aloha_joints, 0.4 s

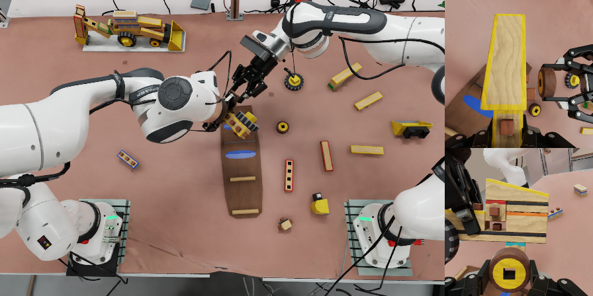R joints -9 50 54 -93 28 113 -92, 410 4 238, -64 65 -41, 77 55 -32, 52. L joints -46 -6 -11 -137 8 155 -111, 322 32 272, 30 -30 -91, 65 -63 42, 32. Camera -49 27 1057, 31 3 -95, 0 -100 -3
[-0.799, -0.099, -0.197, -2.383, 0.148, 2.698, -1.930, 0.36, -0.161, 0.873, 0.946, -1.624, 0.491, 1.972, -1.612, 0.58]

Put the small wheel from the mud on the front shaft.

[-0.799, -0.091, -0.198, -2.374, 0.147, 2.695, -1.929, 0.00, -0.138, 0.861, 0.943, -1.643, 0.503, 2.019, -1.579, 0.13]
